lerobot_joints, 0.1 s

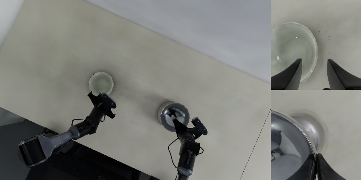R joints 7 93 -64 1 53 36, 334 -263 149, 22 3 -98, -51 -85 -14, 4. L joints -42 98 -45 55 29 -64, 315 130 89, 56 5 -83, -35 -89 -29, 35. Camera 373 -3 1327, 3 1 -100, 42 -91 0
{"right_j1.pos": 6.7, "right_j2.pos": 93.0, "right_j3.pos": -63.9, "right_j4.pos": 1.3, "right_j5.pos": 53.3, "right_j6.pos": 35.9, "right_grip.pos": 4, "left_j1.pos": -42.3, "left_j2.pos": 98.2, "left_j3.pos": -45.4, "left_j4.pos": 55.5, "left_j5.pos": 29.5, "left_j6.pos": -64.3, "left_grip.pos": 35}

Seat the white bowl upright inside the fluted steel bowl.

{"right_j1.pos": 5.9, "right_j2.pos": 93.4, "right_j3.pos": -63.2, "right_j4.pos": 2.8, "right_j5.pos": 52.1, "right_j6.pos": 35.1, "right_grip.pos": 0, "left_j1.pos": -42.3, "left_j2.pos": 98.2, "left_j3.pos": -45.4, "left_j4.pos": 55.5, "left_j5.pos": 29.5, "left_j6.pos": -64.3, "left_grip.pos": 37}
